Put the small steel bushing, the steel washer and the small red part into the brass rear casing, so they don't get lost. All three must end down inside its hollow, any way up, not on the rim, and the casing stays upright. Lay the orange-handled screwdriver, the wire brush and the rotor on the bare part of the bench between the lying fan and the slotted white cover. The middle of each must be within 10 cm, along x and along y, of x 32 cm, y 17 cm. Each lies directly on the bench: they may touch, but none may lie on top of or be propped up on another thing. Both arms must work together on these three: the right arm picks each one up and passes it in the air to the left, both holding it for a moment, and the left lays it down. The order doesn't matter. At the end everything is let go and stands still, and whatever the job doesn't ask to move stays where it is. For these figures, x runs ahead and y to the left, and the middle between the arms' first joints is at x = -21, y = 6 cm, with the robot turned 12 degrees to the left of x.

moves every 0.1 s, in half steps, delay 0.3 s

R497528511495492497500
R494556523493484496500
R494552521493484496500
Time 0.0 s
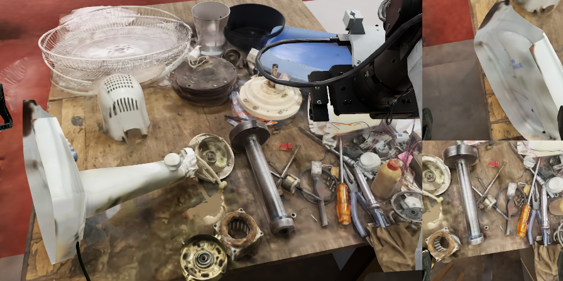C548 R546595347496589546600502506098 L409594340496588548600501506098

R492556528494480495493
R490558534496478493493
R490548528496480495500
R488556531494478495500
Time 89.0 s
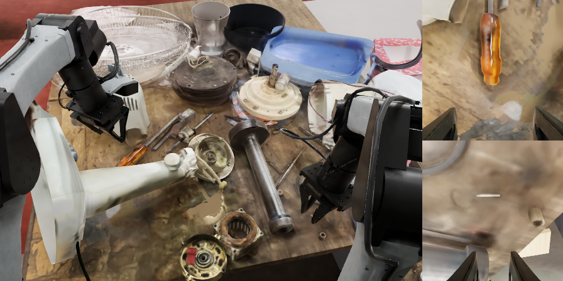C548 R546660340477596484559501419026 L443642380516599501584487448060

R527504494522478477500
R525502499522480477500
R524504503522480477500
R521506502521482479500
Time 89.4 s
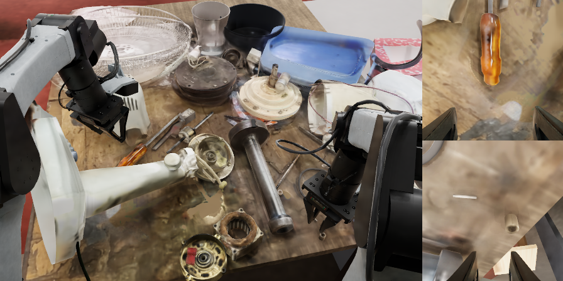C548 R549662336487598488566500425026 L443642380516599501584487448060

R518506503516484483500
R516504506515488487500
R513502509512492490500
R511498507512494490500
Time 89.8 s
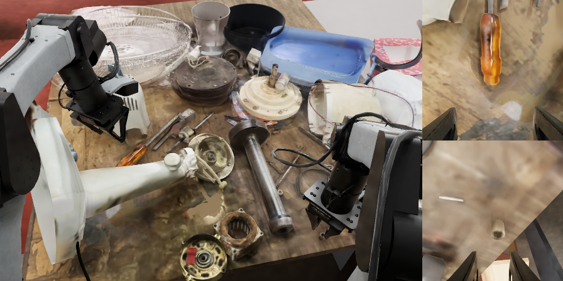C548 R551663334494600493571500430026 L443642380516599501584487448060

R511496509510494491500
R511496507510494491500
R509496508510496493500
R509496508510496493500
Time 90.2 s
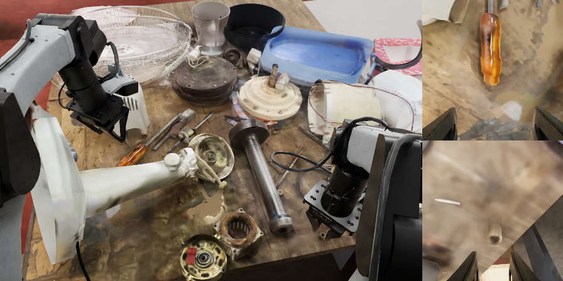C548 R551664333495600495573500431026 L443642380516599501584487448060

R506494507508496493500
R506496507505496494500
R503500503
hold
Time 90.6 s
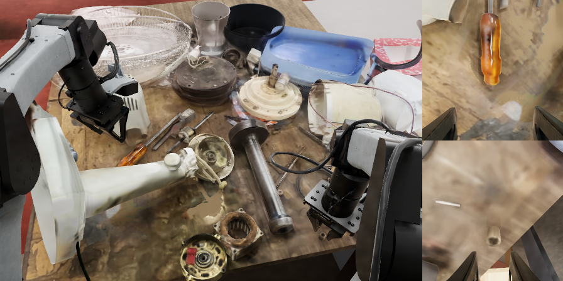C548 R552664334497600497573500432026 L443642380516599501584487448060

hold
hold
hold
R498512499
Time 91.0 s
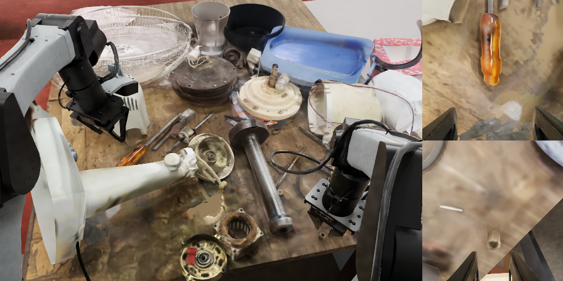C548 R553663335500600499574500433026 L443642380516599501584487448060

R497522497
R498532499
R500536500
R501538504
R501540504
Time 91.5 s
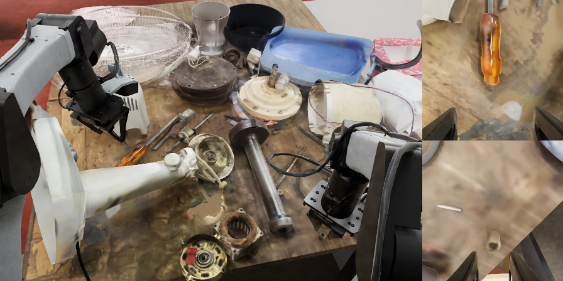C548 R552665334500600499575500433026 L443642380516599501584487448060

R501528504
R502518506
R502510506501502502474
R501508502499502502474
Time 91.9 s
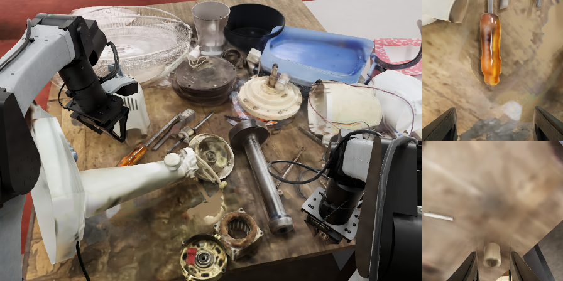C548 R552670334500600499575500433026 L443642380516599501584487448060

R500508500498502501490
R499508498496502501490
R499506498498502501490
R499506498
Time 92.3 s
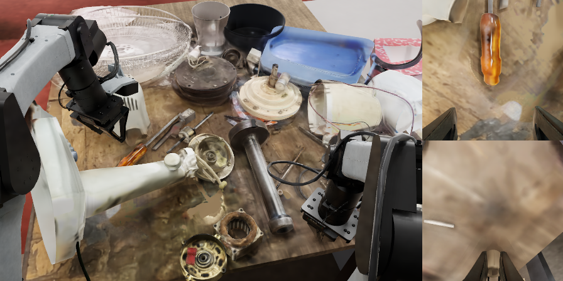C548 R552670334500600500575500433011 L443642380516599501584487448060

R499506498
R499506498
R499506498
R499488498
R499470498
R499444498
R500420500
R477404501502496499490
R454398493504492499490
R428416482503488497490
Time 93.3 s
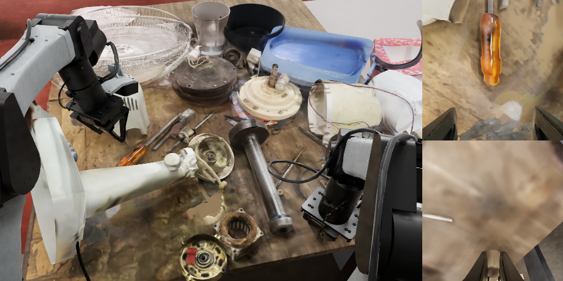C548 R552668334499600498575499433011 L443642380516599501584487448060

R419432474503488497490
R440452474501494498490
R446454479503496497490
R441452484505494494490
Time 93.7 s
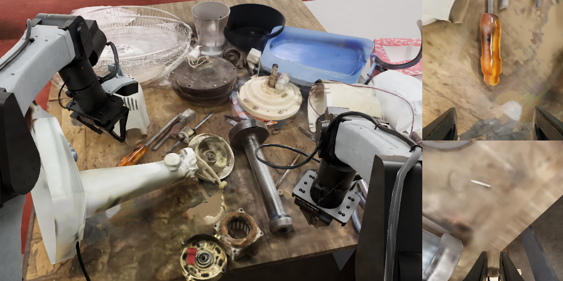C548 R544657335500600500580500439011 L443642380516599501584487448060

R453456491507496496490
R448454495509494495490
R447454491511494495490
R434452489511488495490
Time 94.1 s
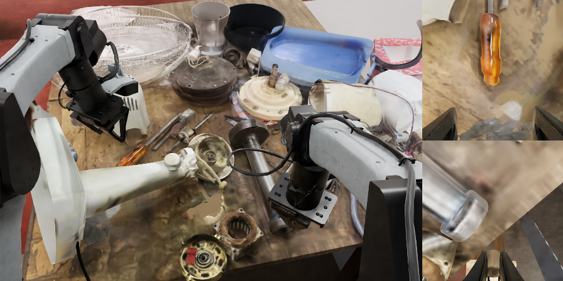C548 R533653331501600498584498446011 L443642380516599501584487448060

R430452490511488497490
R437458492511490497490
R439466491511490495490
R443474490511490495490
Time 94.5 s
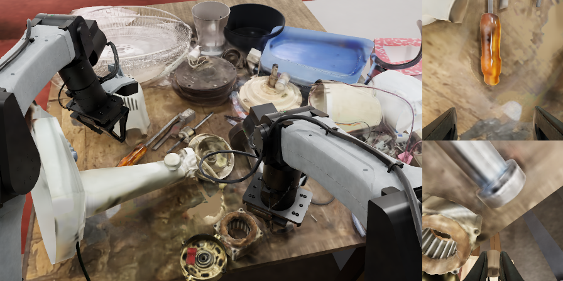C548 R523650330504600500589497454011 L443642380516599501584487448060

R446482493508490493490
R451490496508490493490
R451494498509490495490
R454496501511488497490
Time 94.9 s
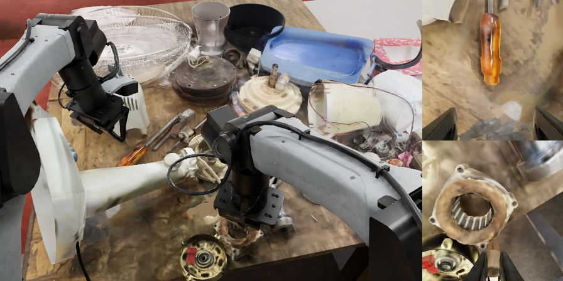C548 R511647327505600504593497464011 L443642380516599501584487448060

R456496505512486498490
R459498510514486498490
R462498512514486498490
R473494514513490500490
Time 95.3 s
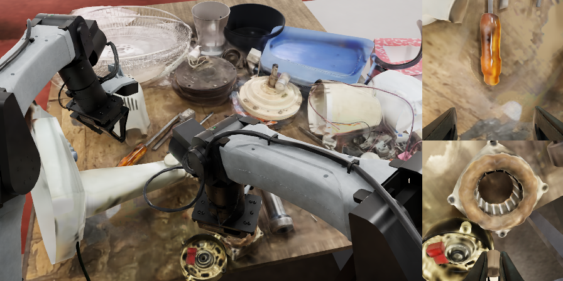C548 R503649325508600505596493473011 L443642380516599501584487448060

R477492513513490500490
R479492513513490500490
R480494510510490499490
R482496510508490500490
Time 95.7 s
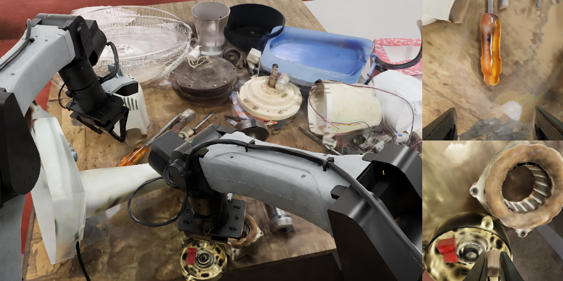C548 R498652324510599508598492480011 L443642380516599501584487448060

R484496509508488500490
R484494509508488500490
R486496508508490500490
R488496508508494500490
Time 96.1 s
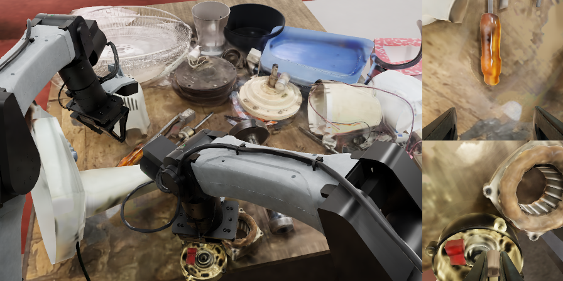C548 R496653324510599510598492484011 L443642380516599501584487448060

R492494507506496500490
R495492506506498500490
R498490507
R499490504
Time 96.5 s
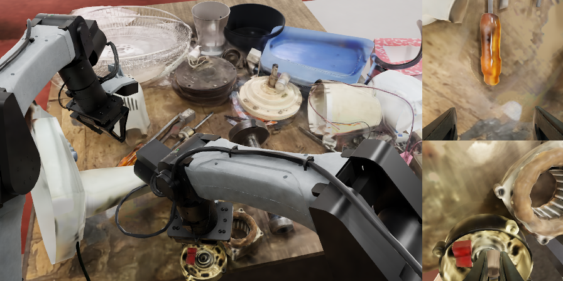C548 R494654325510599512599492488011 L443642380516599501584487448060

R499490504
R499490504
R499490504
R499490504
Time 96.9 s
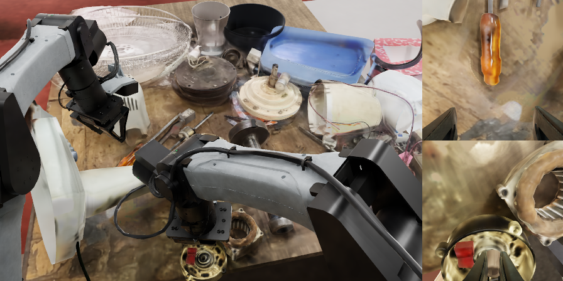C548 R493654325510599512599492488011 L443642380516599501584487448060

R499490502
R499492502
R499492502
R499492502
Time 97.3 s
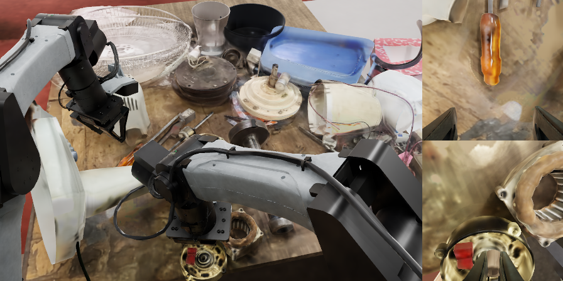C548 R494654325511599514599491489011 L443642380516599501584487448060

R499492502
R498492501
R500496500
hold
hold
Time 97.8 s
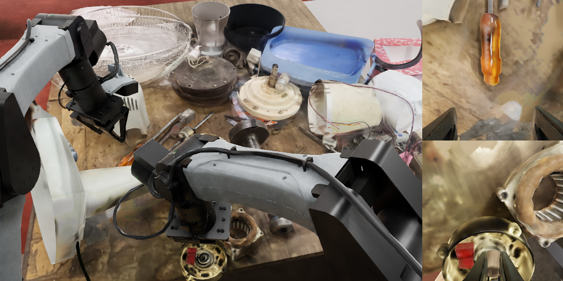C548 R493653325510598514599492489011 L443642380516599501584487448060

hold
R501518498
R501536498498502499490
R501546498
R503552497
R501554498
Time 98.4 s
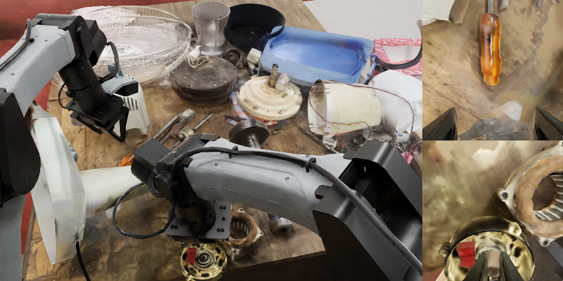C548 R493653325509598515599492489011 L443642380516599501584487448060

R501554498
R501544498
R501534498
R501526498498502499514
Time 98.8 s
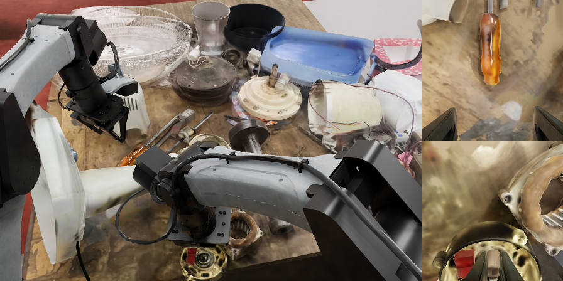C548 R493657325509598515599493489011 L443642380516599501584487448060

R505524496495502497509
R507524494494502495506
R507524494494502495500
R507522494494502495500
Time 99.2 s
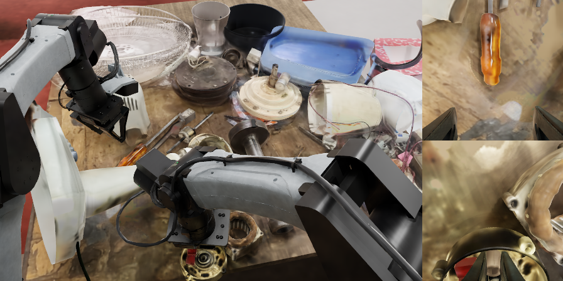C548 R493659326508598516599494489017 L443642380516599501584487448060

R505514494
R501504498
hold
hold
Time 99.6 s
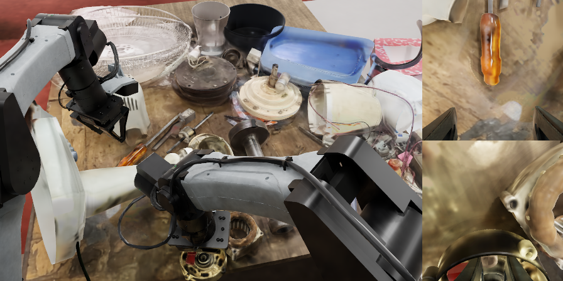C548 R493662325511598514599491489019 L443642380516599501584487448060

R499480498
R499462498
R514438504501494502500
R524418511504490505500
R552426520507482508500
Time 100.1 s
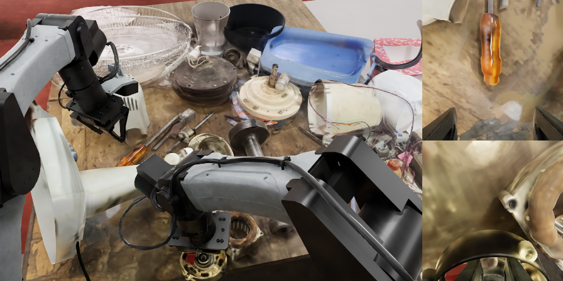C548 R494662325511598513599490488019 L443642380516599501584487448060

R572444524509474508500
R566468520507470504500
R569486515505464503500
R565488520508458506500
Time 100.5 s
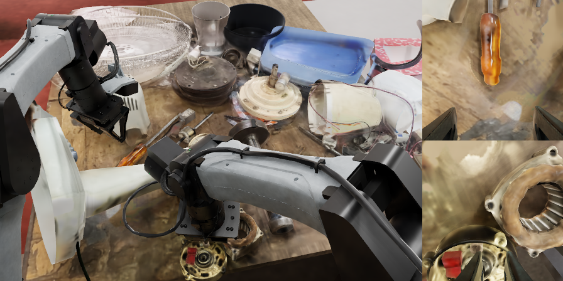C548 R498653328508598516599494490019 L443642380516599501584487448060

R550486520509464508500
R550480527513460509500
R553480530514454511500
R541486525511462509500
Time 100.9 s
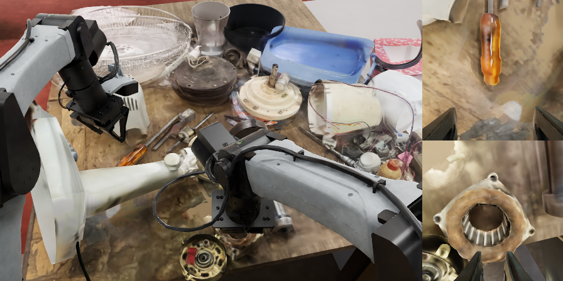C548 R512652330505598518600495499019 L443642380516599501584487448060

R544484527513458509500
R542484529516452510500
R558486535519450513500
R560484538521446513500
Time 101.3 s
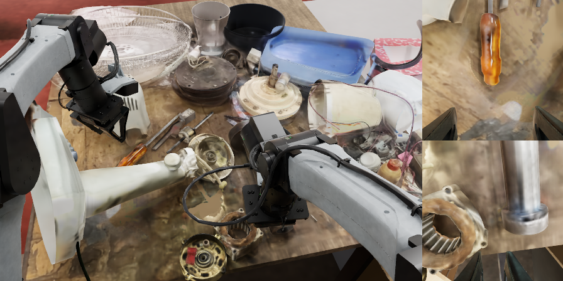C548 R523651333500598521599498511019 L443642380516599501584487448060

R547488544522442512500
R539492547522440512500
R533500553522440512500
R529500560525440513500
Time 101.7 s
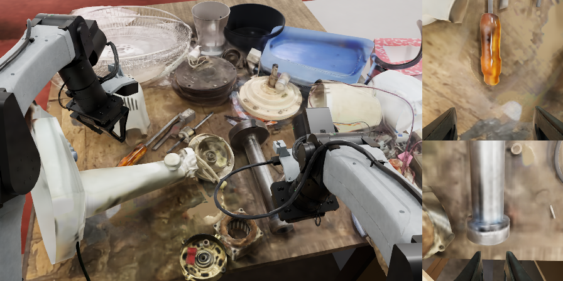C548 R535651337491597524597502525019 L443642380516599501584487448060

R517500570527442513500
R510500574529444514500
R498506570531446514500
R492508565531448514500
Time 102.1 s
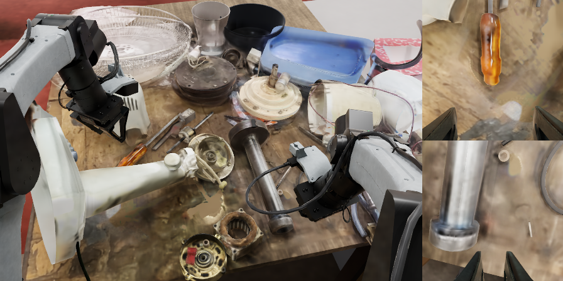C548 R543655341480595523589507545019 L443642380516599501584487448060

R482508560529450512504
R479506561529450512500
R477504555529452514500
R477502549527454515500
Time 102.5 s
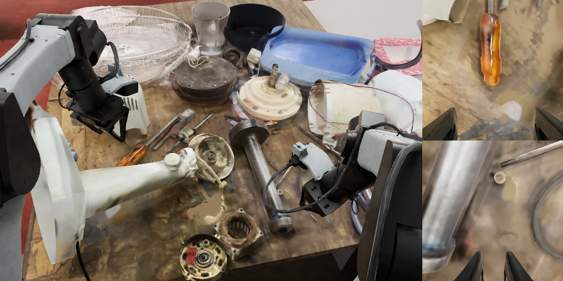C548 R545660348469592524576509564020 L443642380516599501584487448060

R480494537524466511500
R481490533522468512500
R482490530522470512500
R481492529519470513500
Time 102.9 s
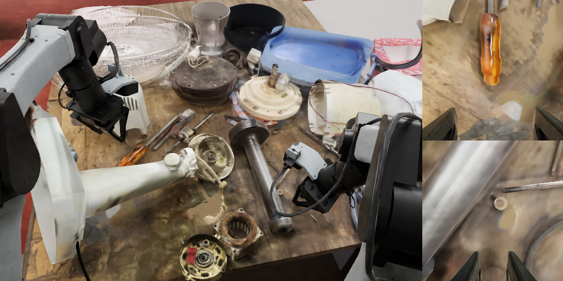C548 R542665354460588523561507579023 L443642380516599501584487448060

R483494526518472511500
R482492524516474512500
R484490522516478512500
R485490519514484511500
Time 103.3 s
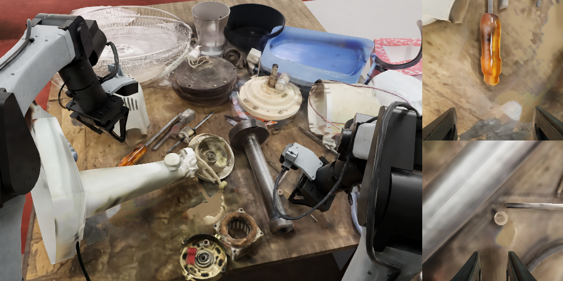C548 R541666356454586523551504586023 L443642380516599501584487448060

R484492517511488509500
R487490519509492508500
R488488516509494508500
R490486516507496508500
